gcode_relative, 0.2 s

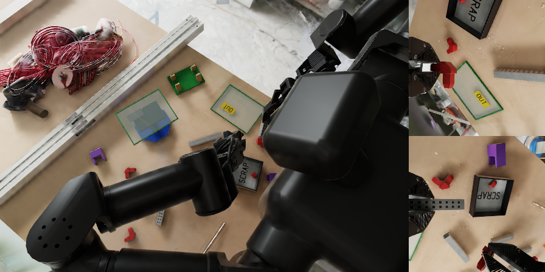R 152 -186 118, 13 58 -80, 86 33 38, 18. L 182 -57 164, 2 -59 -80, 80 -48 37, 12. Camera 137 185 964, 17 -22 -96, -79 -62 0

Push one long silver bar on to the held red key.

T1 G91 G1 X13.5 Y1.7 Z7.7 A1.2 B-4.5 C2.3 S0.0
T2 G91 G1 X-6.2 Y-2.2 Z6.4 A-0.9 B1.8 C-0.6 S0.0
